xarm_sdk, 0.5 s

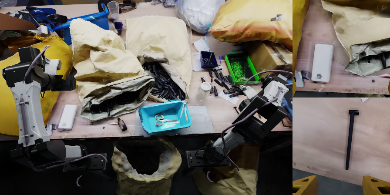R 216 -524 110, 8 2 -100, 32 -95 1, 44. L 271 362 304, 44 1 -90, 3 -100 0, 94. Camera -163 -10 926, 50 0 -87, -3 -100 -2
right.set_servo_cartesian([215.8, -524.4, 110.4, 179.7, -4.4, 18.6])
right.set_gripper_position(394)
left.set_servo_cartesian([271.1, 362.3, 303.9, 179.9, -26.0, 1.9])
left.set_gripper_position(850)

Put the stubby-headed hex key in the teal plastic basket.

right.set_servo_cartesian([217.7, -538.6, 102.0, 181.0, -5.2, 15.4])
right.set_gripper_position(385)
